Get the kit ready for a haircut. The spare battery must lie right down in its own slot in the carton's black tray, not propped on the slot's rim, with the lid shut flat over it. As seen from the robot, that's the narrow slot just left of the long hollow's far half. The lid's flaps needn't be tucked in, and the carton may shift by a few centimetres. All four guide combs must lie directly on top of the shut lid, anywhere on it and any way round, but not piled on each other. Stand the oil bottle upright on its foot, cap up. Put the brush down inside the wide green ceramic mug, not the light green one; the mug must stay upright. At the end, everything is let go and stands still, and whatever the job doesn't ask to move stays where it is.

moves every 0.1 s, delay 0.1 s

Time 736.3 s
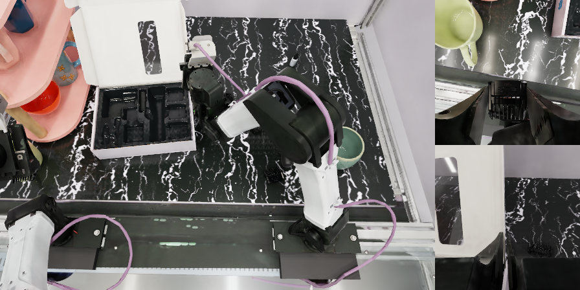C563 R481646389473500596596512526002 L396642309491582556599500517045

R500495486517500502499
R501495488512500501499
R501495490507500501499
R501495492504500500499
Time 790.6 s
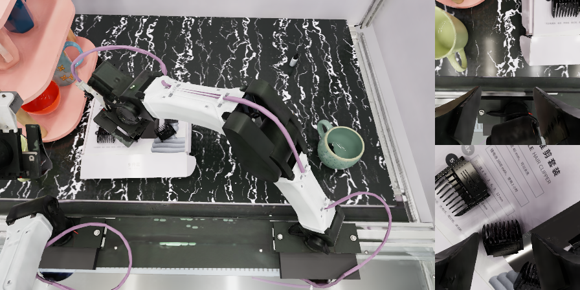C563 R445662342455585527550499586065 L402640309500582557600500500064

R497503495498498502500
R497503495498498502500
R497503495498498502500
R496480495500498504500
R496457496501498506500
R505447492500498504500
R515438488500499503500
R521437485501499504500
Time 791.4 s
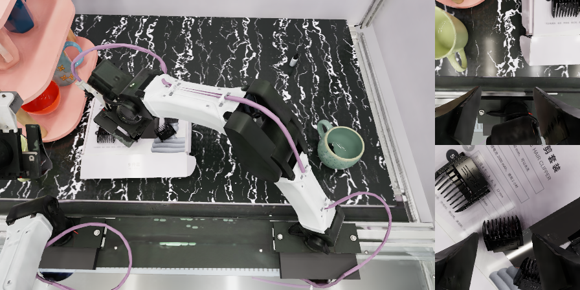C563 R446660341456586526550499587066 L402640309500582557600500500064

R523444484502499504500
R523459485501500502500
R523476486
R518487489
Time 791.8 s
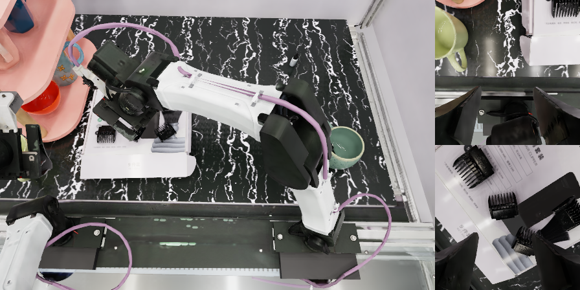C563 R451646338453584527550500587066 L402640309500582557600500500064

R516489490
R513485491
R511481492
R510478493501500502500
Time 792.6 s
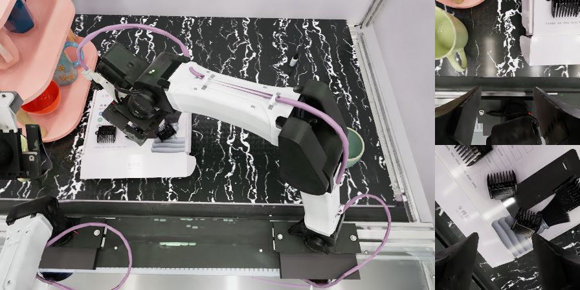C563 R458645334457586526550500587066 L402640309500582557600500500064

R505485496
R504486497
R504487497
R504487498
R503487497
R503486497
R503486497
R503486498
R503486498
R503486497
R503486497
R503486497
R503486498
R503486498
R502487498
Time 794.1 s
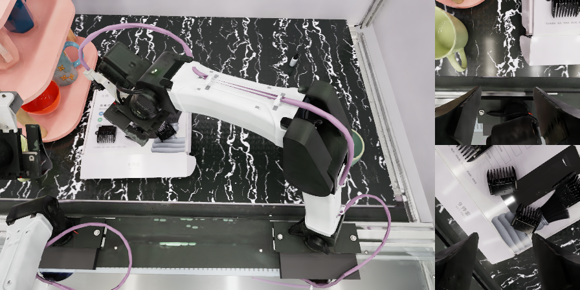C563 R459644334456586526550500587066 L402640309500582557600500500064

R502490498
R502492498
R502492498
R502492498
R502492498
R501492499
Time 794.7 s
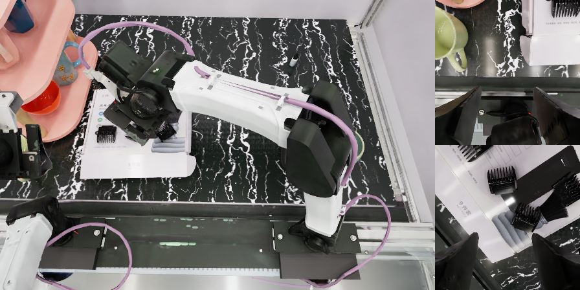C563 R459642333456586526550500587066 L402640309500582557600500500064

R500494499
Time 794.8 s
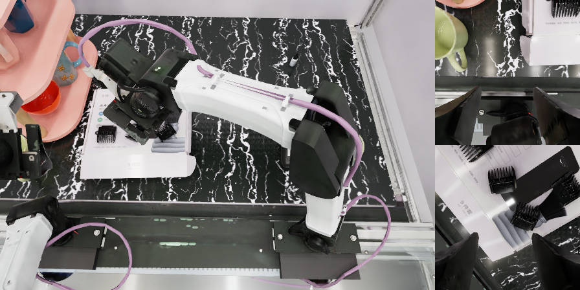C563 R459641333455586526550500587066 L402640309500582557600500500064

done
